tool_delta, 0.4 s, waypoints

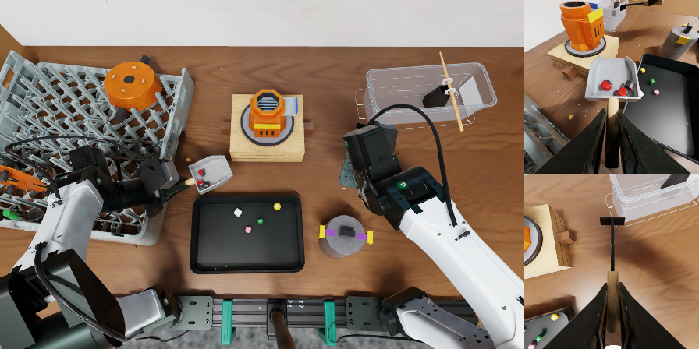R 217 637 244, 15 83 53, 97 -2 -25, 14. L -180 668 212, 76 55 34, 41 0 -91, 14. Camera 789, 0 94 33, 100 0 0

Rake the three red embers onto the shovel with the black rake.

R491547525504498497486 L501499499500500501486
